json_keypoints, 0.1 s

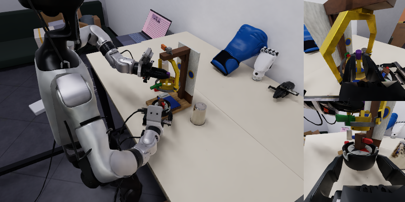R 280 -79 61, 68 73 -4, 73 -68 3, 74. L 345 -8 167, 74 -67 -11, -67 -74 -1, 15. Camera -11 -546 585, 36 67 -65, 88 -48 -1
{"right": {"points": [197.9, -166.9, 65.0, 245.3, -47.3, 59.2, 313.9, -110.9, 62.3]}, "left": {"points": [256.6, 72.2, 179.5, 333.5, -20.6, 166.6, 356.8, 5.1, 166.7]}}

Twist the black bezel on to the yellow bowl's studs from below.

{"right": {"points": [195.1, -161.9, 56.5, 255.6, -55.2, 50.4, 294.6, -90.0, 51.5]}, "left": {"points": [256.5, 72.3, 179.4, 338.2, -15.3, 166.6, 351.7, -0.4, 166.8]}}
